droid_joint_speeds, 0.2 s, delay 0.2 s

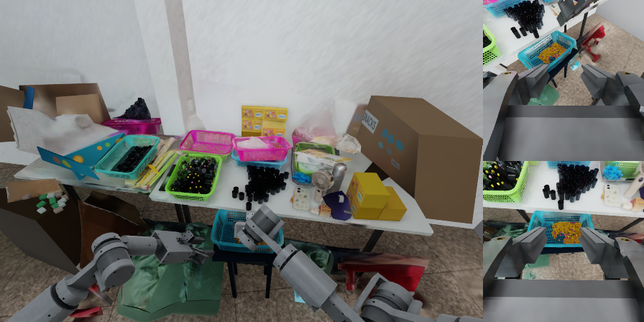R joints 134 -114 -99 -54 -36 67 51, 666 -42 195, 68 -6 -73, -9 -100 0, 51. L joints 75 93 -62 -101 -11 66 0, 552 118 224, 43 -53 -73, -77 -63 0, 51. Torso joints 88. Base. Camera 101 -1 946, 79 -1 -61, -1 -100 0

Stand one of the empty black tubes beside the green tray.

[0.00, 0.00, 0.00, 0.00, 0.00, 0.00, 0.00, 0.33, 0.00, 0.00, 0.00, 0.00, 0.00, 0.00, 0.00, 0.32, 0.000, 0.045, -0.023, 0.04]
